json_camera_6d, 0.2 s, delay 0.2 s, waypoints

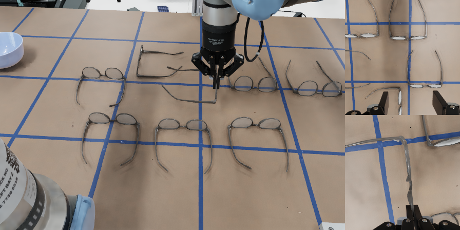R 116 -84 747, 7 73 68, 98 8 -18, 4. L -146 -250 603, 2 68 73, -100 -2 5, 61. Camera 572, 1 -70 -72
{"right": {"position": [0.116, -0.084, 0.747], "rotation": [0.186, -0.681, 0.709, 0.980, 0.075, -0.184], "gripper": 0.004}, "left": {"position": [-0.146, -0.250, 0.603], "rotation": [-0.047, 0.729, -0.682, -0.999, -0.018, 0.049], "gripper": 0.061}}

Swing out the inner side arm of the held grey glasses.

{"right": {"position": [0.115, -0.052, 0.781], "rotation": [0.122, -0.692, 0.712, 0.984, -0.013, -0.180], "gripper": 0.000}, "left": {"position": [-0.151, -0.252, 0.598], "rotation": [-0.054, 0.715, -0.697, -0.999, -0.044, 0.032], "gripper": 0.088}}
